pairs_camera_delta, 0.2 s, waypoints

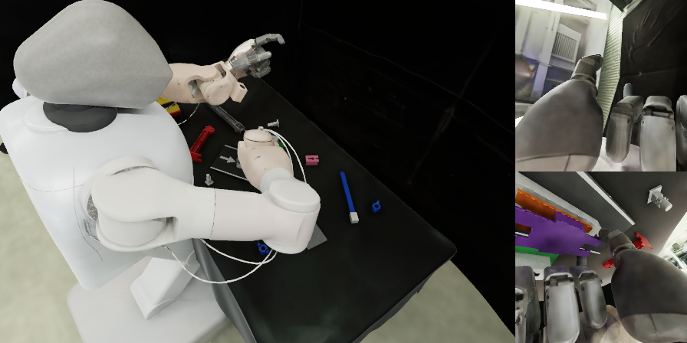R -44 -51 1166, -23 52 83, -39 73 -56, 37, tips -48 -74 200, -45 -121 199, -22 -78 97, -3 -80 91, 16 -85 80. L 46 -324 930, 75 16 -64, 55 -69 48, 55, tips -50 66 198, -48 131 199, -25 78 97, -3 80 93, 15 86 83. Camera 950, -1 -61 -79

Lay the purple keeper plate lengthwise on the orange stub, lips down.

R: position x=+0 y=+2 z=+6 rotation rx=+0.1 ry=+0.1 rz=+0.0 grip=-16 thumb thumb_x=+0 thumb_y=+0 thumb_z=+0 index index_x=+0 index_y=+0 index_z=+0 | L: position x=+0 y=+0 z=+0 rotation rx=-0.1 ry=+0.0 rz=+0.0 grip=+3 thumb thumb_x=+0 thumb_y=+1 thumb_z=+0 index index_x=+0 index_y=-1 index_z=+0
